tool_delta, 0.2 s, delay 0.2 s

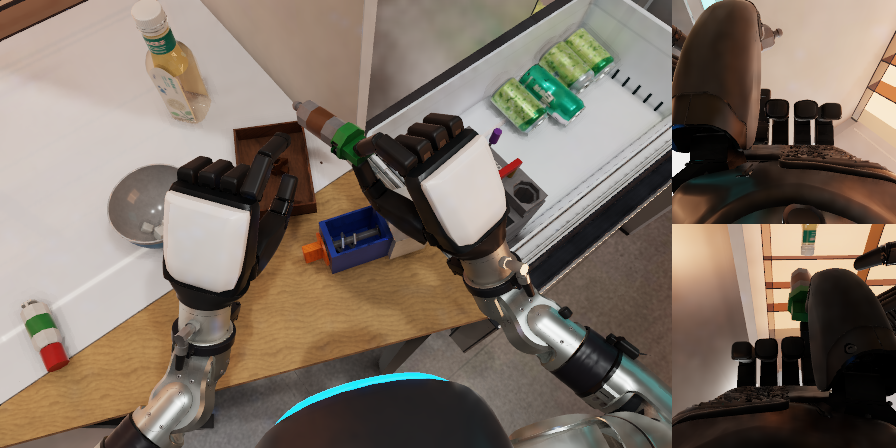R 25 415 264, -96 6 29, -2 -99 11, 10, tips -62 87 181, -67 116 186, -56 85 122, -74 95 117, -93 101 109. L -56 419 255, 56 3 83, 2 100 -6, 58, tips -25 -56 200, -27 -135 206, -29 -83 134, -49 -88 131, -70 -93 128. Camera 630, 0 91 41, 100 0 0

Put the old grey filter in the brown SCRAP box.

R512498516499505493490i500500500m500500500 L501500500500500499499t500499500i500501500
